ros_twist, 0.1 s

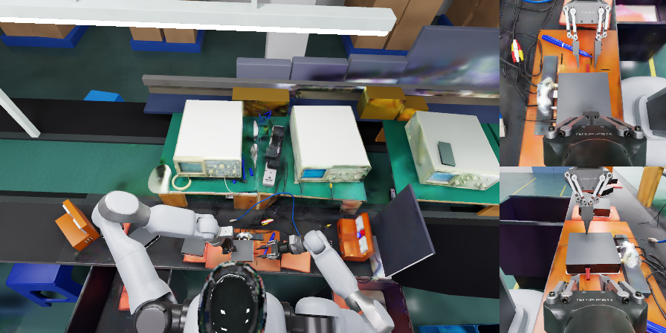R 333 -79 22, -1 83 -55, 100 1 0, 33. L 329 26 51, 0 -40 -92, -100 0 1, 0. Camera -82 -21 1344, 57 0 -82, 3 -100 2

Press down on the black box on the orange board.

right_twist: {linear: {x: 0.000, y: 0.000, z: 0.000}, angular: {x: 0.00, y: 0.00, z: 0.00}}
right_gripper: {position: 0.032}
left_twist: {linear: {x: -0.002, y: -0.005, z: 0.001}, angular: {x: 0.04, y: -0.02, z: -0.06}}
left_gripper: {position: 0.000}
